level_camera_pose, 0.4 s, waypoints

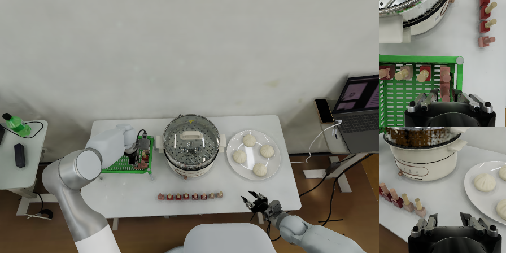R 296 1217 298, -40 67 62, 84 0 54, 44. L -252 1172 443, 0 100 0, -1 0 -100, 29. Camera 1348, 1 87 49, 100 -1 0
R574804325460567562584500554044 L437793361500600500499500400029

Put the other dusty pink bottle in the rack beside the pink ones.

L441777356500600500501500400028
